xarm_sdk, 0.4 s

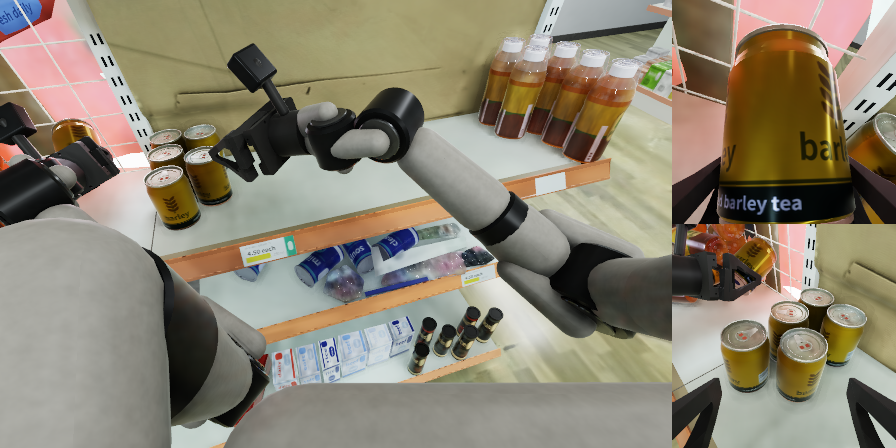R 491 215 162, 38 87 -31, 92 -40 0, 80. L 531 490 95, 90 26 -36, 38 -86 33, 66. Base. Camera 61 59 422, 70 1 -71, 0 -100 -2
right.set_servo_cartesian([491.0, 215.1, 161.6, 179.2, -71.9, 67.2])
right.set_gripper_position(758)
left.set_servo_cartesian([530.9, 490.4, 94.6, 137.5, -60.8, 62.5])
left.set_gripper_position(619)
base.move(0.0, 0.0, 0.0)

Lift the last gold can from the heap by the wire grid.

right.set_servo_cartesian([490.0, 228.9, 163.6, 196.5, -71.5, 50.4])
right.set_gripper_position(771)
left.set_servo_cartesian([519.3, 472.5, 111.1, 128.3, -69.1, 57.8])
left.set_gripper_position(483)
